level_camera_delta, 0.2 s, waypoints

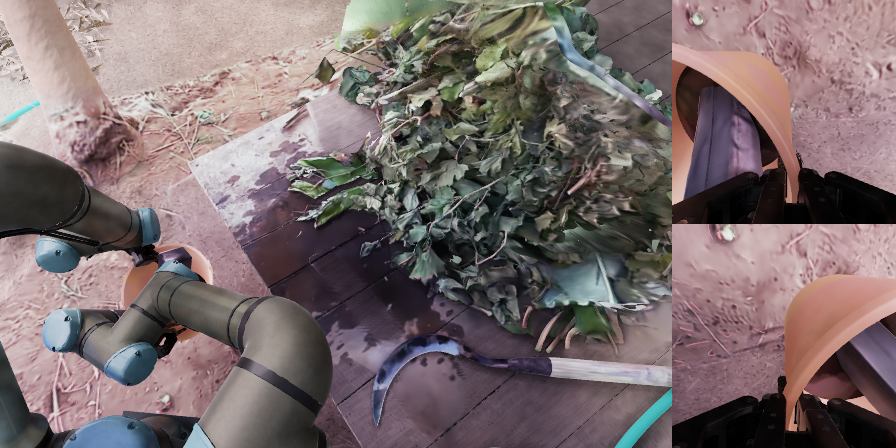R -335 1099 296, 37 89 26, -39 -11 92, 7. L -408 1098 475, 46 89 -6, -37 26 89, 7. Camera 949, 3 88 47, 100 -3 0

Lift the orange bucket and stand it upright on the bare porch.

R502467511502485501493 L483473496500485500493
